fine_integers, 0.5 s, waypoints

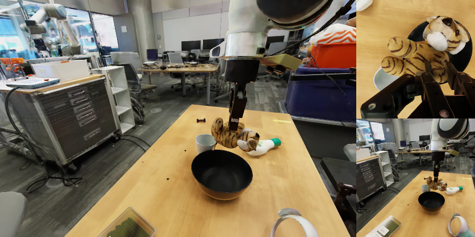R 514 -50 191, 2 14 -99, -19 97 14, 20. Camera 482 349 394, 40 -81 -43, -90 -42 -5
51367,-5008,19059,-2996,30895,2192,2042

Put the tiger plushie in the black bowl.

53793,-1162,16876,-2839,30732,2046,2
